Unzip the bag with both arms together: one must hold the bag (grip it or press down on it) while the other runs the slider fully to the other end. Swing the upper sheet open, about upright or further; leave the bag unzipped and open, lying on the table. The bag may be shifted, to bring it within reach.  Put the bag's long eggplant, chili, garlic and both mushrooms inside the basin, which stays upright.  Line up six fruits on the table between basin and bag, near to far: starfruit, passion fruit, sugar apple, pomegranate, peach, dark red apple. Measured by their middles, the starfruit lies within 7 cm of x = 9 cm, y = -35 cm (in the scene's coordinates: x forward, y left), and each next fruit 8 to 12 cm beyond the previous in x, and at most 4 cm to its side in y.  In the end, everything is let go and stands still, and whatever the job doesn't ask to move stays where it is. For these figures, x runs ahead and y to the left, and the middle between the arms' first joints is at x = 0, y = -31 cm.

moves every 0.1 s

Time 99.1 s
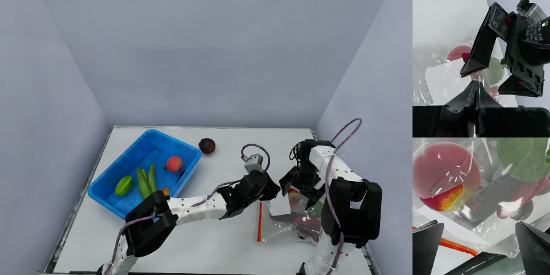C549 R584698339512598487566482427087 L564682346572536559561427470003

R503515501497500496500 L461590521492490527500
R503515501497500496500 L459592523492489527500
R503515501497500496500 L458593524492489528500
R503515501497500496500 L458593523492489528500
R503515501497500496500 L458594523492489529500
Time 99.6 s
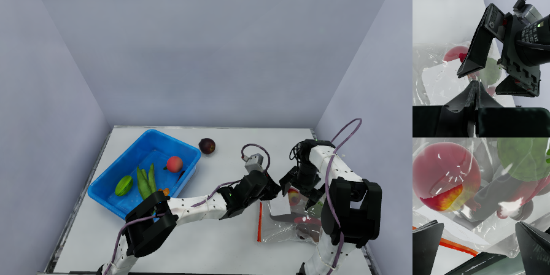C549 R584698339512598487566482427087 L565682346572535560560426470003

R503515501497500496500 L459593520491490528500
R503515501497500496500 L461588518492491527500
R503515501497500496500 L466574510492493524500
R503515501497500496500 L477557497494497519500
R503515501497500496500 L488541488495500514500
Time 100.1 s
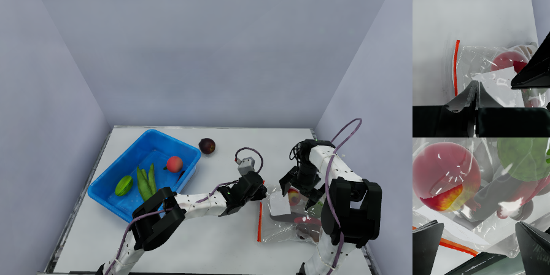C549 R584698339512598487566482427087 L556700353559549564575437479003

R503515501497500496500 L494526483495501508500
R503515501497500496500 L497517480495502505500
R503515501497500496500 L496513476495502503500
R503515501497500496500 L496510472495502502500
R503515501497500496500 L497506468495503502500
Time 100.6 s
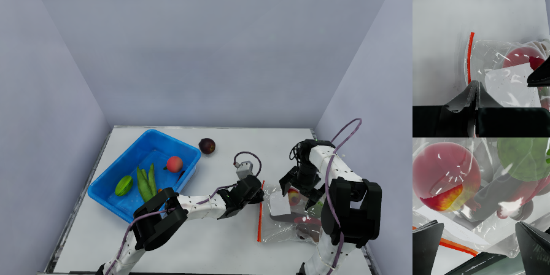C549 R584698339512598487566482427087 L555704352558550564576438480003

R503515501497500496500 L495506464493503503500
R503515501497500496500 L493506461492504504500
R503515501497500496500 L492506461492504504500
R503515501497500496500 L491507462492503504500
R503515501497500496500 L491507462492503504500
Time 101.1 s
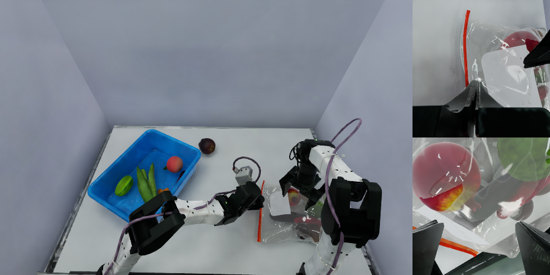C549 R584698339512598487566482427087 L554704345559550563575437480003

R503515501497500496500 L491508461492504504500
R503515501497500496500 L491508459492506505500
R503515501497500496500 L483506469492506506500
R503515501497500496500 L475504479492506507500
R503515501497500496500 L470506489491504510500
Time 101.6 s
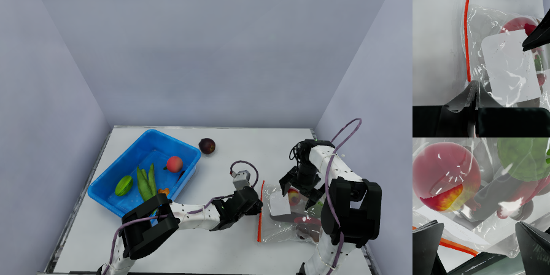C549 R584698339512598487566482427087 L550704340560552561575437480003

R504515501497500496500 L470508494491502513500
R504515501497500496500 L476507500492500514500
R504515501497500496500 L483503501493499514500
R503515501497500496500 L493495500494500512500
R503515501497500496500 L500491503496500511500
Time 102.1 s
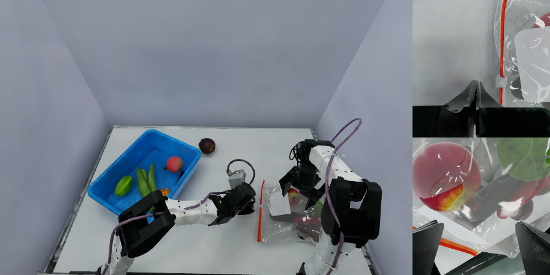C549 R584698339513598487566482427087 L544707341551564557583447485003

R503515501497500496500 L500496505496499511500
R503515501497500496500 L495507505495498514500
R503515501497500496500 L492515504494497516500
R504515501497500496500 L491514504494497516500
R503515501497500496500 L491510504494497516500
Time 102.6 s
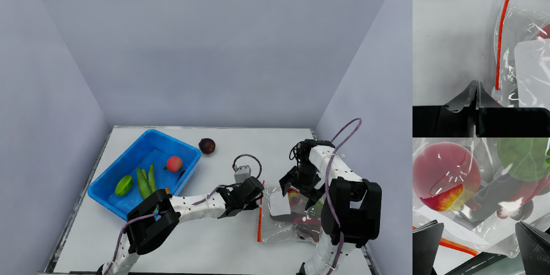C549 R584698339513598487566482427087 L545708345543570557589456487003

R503515501497500496500 L491507505495497515500
R504515501497500496500 L491507505495497515500
R503515501497500496500 L490508504495497515500
R503515501497500496500 L491508503495497513500
R503515501497500496500 L492506502496497512500
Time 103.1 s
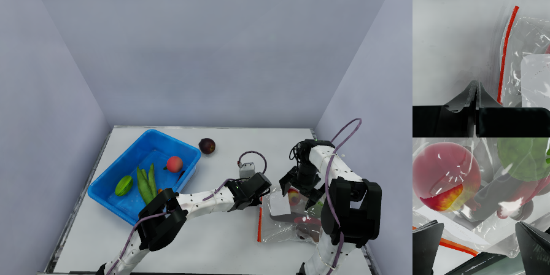C549 R584698339513598487566482427087 L546710348533576556594466491003

R504515501497500496500 L493504502496497510500
R504515501497500496500 L495500502497498507500
R503515501497500496500 L497498500498499504500
R503515501497500496500 L495498498498499503500
R503515501497500496500 L495498498498499503500
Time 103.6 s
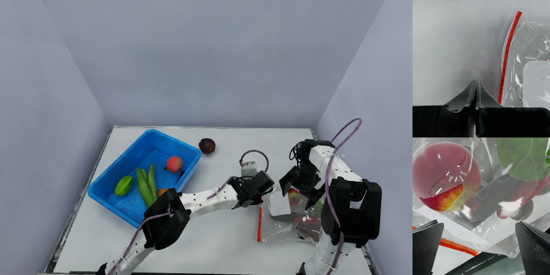C549 R584698339513598487566482427087 L547710349529577556595470492003

R503515501497500496500 L495498498498499502500
R504515501497500496500 L495498498498499503500
R503515501497500496500 L495498498498499502500
R503515501497500496500 L495498498498499502500
R503515501497500496500 L496498498
R503515501497500496500 L498497499
R503515501497500496500 L499496499
